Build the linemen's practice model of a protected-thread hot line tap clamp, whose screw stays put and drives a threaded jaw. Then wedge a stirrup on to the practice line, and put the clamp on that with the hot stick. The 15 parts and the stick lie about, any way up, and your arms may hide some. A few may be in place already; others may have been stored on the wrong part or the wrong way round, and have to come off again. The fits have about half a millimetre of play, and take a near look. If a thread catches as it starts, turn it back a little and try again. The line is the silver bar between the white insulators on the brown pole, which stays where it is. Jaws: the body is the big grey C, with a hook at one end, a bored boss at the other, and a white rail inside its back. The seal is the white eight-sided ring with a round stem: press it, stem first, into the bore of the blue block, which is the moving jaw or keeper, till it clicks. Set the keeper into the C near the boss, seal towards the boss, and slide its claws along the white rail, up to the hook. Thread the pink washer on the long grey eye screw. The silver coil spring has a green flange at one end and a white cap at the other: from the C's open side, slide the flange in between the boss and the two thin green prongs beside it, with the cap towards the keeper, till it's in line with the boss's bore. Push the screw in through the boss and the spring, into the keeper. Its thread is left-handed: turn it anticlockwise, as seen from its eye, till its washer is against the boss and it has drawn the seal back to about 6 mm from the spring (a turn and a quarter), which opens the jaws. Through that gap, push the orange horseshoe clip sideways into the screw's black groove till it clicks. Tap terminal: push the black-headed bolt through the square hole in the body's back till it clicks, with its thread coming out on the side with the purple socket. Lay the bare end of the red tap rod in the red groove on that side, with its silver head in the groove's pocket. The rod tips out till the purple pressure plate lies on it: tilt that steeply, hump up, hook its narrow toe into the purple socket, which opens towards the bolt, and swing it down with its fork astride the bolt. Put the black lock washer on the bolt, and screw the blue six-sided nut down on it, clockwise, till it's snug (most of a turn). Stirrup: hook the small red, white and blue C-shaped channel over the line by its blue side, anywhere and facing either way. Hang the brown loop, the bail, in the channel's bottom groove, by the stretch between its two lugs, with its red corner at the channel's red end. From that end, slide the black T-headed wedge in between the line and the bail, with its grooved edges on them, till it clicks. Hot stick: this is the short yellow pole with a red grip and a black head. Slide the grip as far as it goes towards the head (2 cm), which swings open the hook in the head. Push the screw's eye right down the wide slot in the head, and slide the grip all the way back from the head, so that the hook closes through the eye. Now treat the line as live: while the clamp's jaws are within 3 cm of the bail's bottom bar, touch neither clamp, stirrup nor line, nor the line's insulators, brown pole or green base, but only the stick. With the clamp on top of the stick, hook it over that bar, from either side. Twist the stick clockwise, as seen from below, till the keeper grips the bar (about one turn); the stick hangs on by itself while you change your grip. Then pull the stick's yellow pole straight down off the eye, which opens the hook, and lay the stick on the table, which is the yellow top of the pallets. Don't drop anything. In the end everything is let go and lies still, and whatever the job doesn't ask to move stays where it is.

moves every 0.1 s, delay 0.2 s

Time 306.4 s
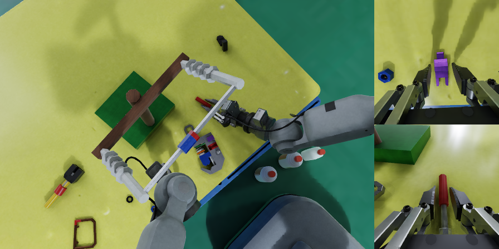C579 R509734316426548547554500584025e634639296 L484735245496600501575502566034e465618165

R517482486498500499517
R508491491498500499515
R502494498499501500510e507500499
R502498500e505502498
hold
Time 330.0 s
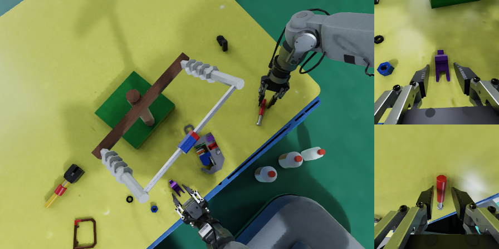C579 R561736312486586451596499472031e624610302 L486734242450567555574501567039e467637148

R498500499
R498500499
R498500499
R498500499
R497499499
R497499499
R498499499
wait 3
R498500500500500500470 L500500500500500500461
R499500500500500500470 L500500500500500500461
R499500500500500500481 L500500500500500500474
R499500500500500500488 L500500500500500500480
R499500500500500500488 L500500500500500500480
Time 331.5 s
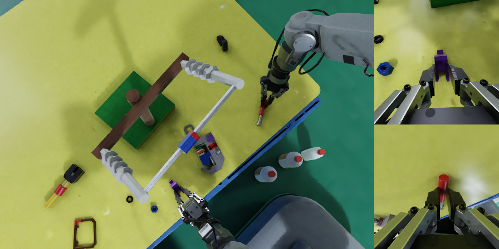C579 R561736312487586451596500473013e624609302 L486734242450567555574500567021e467637148

R500500500500500500488 L500500500500500500480
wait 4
R500491500 L500492500
R500482500 L500483500
R499477500 L500477500
R499478499 L500476501
R500487499e513498500 L500485501
R501496500e510503500 L499494501
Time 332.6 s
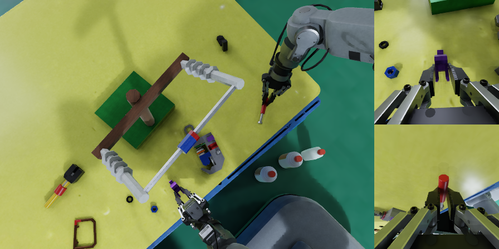C579 R561729312487587452596499473013e626606302 L487728242450567555574501567021e466635147

hold
hold
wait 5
R493489492500505500490 L509497506496502497490
R486478484500510500490 L518494512493504495490
R480471480500510501490 L523486522495505495490
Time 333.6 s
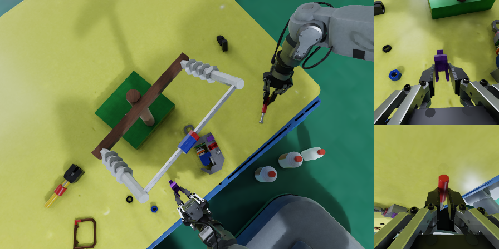C579 R561726311486587452596499471013e630605301 L487727242451568554574501567021e466633147

R487481486500505501490 L514491515497503497490
R486482487500506501490 L513491514497503497490
R483478486500510501490 L518493514494504496490
R479472482500510501490 L521488521494505495490
R486481487500506501490 L512492515497503497490
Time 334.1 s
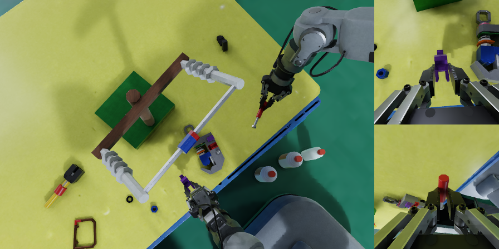C579 R554716305479587455590499455013e636599301 L496724247460578548579502562021e465630154

R483482489500506501490 L511491515497502497490
R479479490500510500490 L518494514493503496490
R473473487500510501490 L520488522494505496490
R482483491500505501490 L511492515497503497490
R482485491500506501490 L510492514497502497490
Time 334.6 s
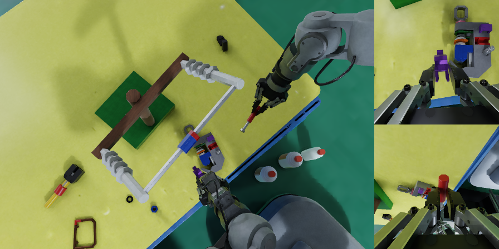C579 R544706299471587460581499441013e639593299 L506721254470586541583503556021e466627163

R476483489500510500490 L517493514494504495490
R470477485500510501490 L520489521494505495490
R481485490500505501490 L511492515497502498490
R486505487500506500490 L512492516496502497490
R485520483500511500490 L520493516492504494490
